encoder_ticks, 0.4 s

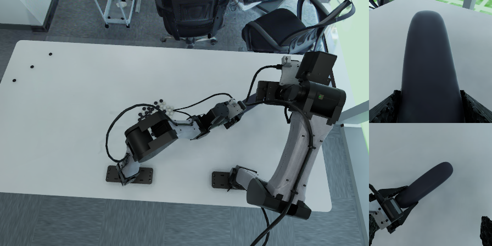R joints -14 76 99 -83 -5 -11, 274 -282 326, 50 -3 -86, -4 -100 1, 94. L joints -57 117 60 34 -1 0, 299 -230 99, 50 -77 -39, -84 -55 0, 52. Camera -28 -6 886, 31 1 -95, 6 -100 1
1888,2913,3178,1100,1991,1919,94,1401,3374,2736,2430,2041,2053,52

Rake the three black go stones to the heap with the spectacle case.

1888,2913,3178,1100,1991,1919,94,1615,3435,2830,2389,2019,2040,11
